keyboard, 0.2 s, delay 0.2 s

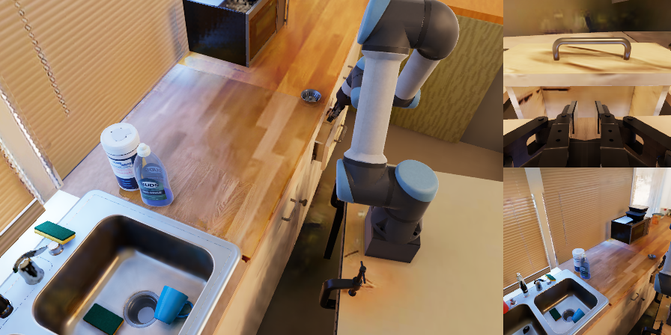R 327 1086 1221, -29 95 13, -41 0 -91, 21. Camera 1268, 0 75 66, 100 0 0

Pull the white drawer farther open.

> r1
